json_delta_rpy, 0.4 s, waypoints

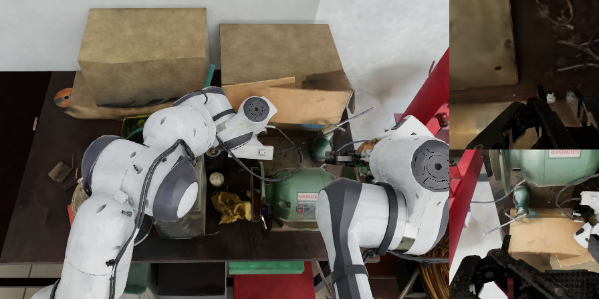R 350 -303 405, 49 1 -87, 2 100 2, 88. L 635 -79 39, 35 6 -93, 2 100 7, 31. Camera -43 -29 1159, 48 1 -88, 1 -100 -1

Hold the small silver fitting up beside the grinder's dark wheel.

{"left": {"position": {"x": 15.5, "y": 0.6, "z": -13.5}, "rotation": {"roll": 0.7, "pitch": -7.6, "yaw": 0.9}}}
